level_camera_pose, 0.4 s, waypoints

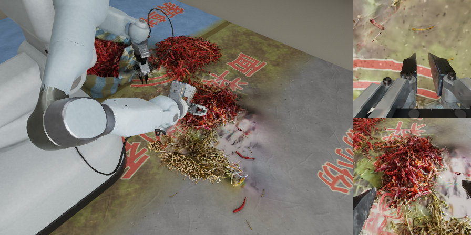R 71 764 814, 39 58 72, 88 0 -47, 101. L -170 933 1161, 1 100 -1, -93 1 -36, 16. Camera 990, 0 72 70, 100 0 0
R518691454539558572588500453101 L457733540501600499407501464016

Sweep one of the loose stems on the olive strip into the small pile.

L456737541500600500407500464014
